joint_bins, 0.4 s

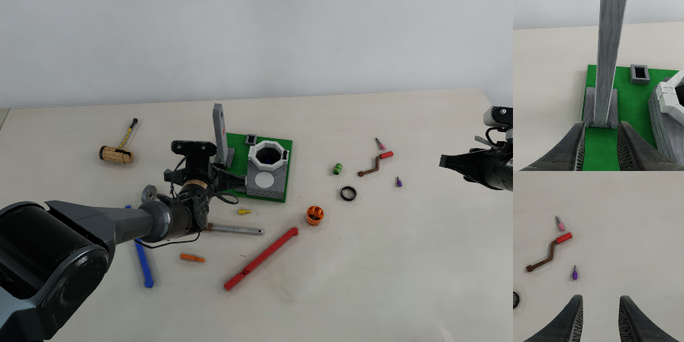R joints -12 72 -47 0 30 1, 330 -379 220, 65 -14 -74, -23 -97 -1, 28. L joints -28 114 -51 -41 -30 21, 437 99 104, 85 -15 -51, -16 -99 2, 25. Camera -2 27 714, 56 -3 -83, -5 -100 0

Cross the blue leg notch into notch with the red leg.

128 128 128 128 128 128 72 109 100 164 75 118 139 62
